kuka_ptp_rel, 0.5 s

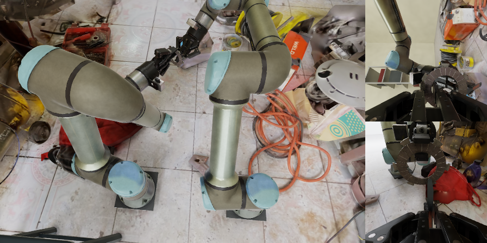R joints 95 -51 58 -51 -57 28, 535 102 274, -65 50 -58, 60 80 0, 11. L joints 71 -77 145 -249 -108 -90, 482 120 374, 80 -60 0, 0 0 -100, 17. Camera -162 43 1042, 45 2 -89, 8 -100 2

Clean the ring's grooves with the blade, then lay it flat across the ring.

R: PTP_REL {A1 -0.24, A2 -0.50, A3 1.67, A4 -1.03, A5 -0.18, A6 -0.20}
R: GRIP(0.2)
L: GRIP(0.3)
